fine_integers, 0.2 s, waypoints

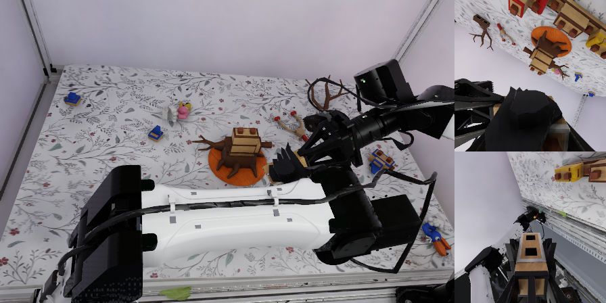R 221 -48 256, -24 86 -44, -28 -50 -82, 30. L 173 -8 248, 84 -5 -54, -24 86 -44, 63. Camera -122 206 699, 62 -18 -77, -10 -98 15
22060,-4802,25624,-20539,1512,4363,3035,17345,-787,24817,-5354,21017,-3575,6340

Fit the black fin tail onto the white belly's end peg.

22112,-5384,25956,-20594,1504,4271,1830,17384,-922,24999,-5419,20911,-3649,5056
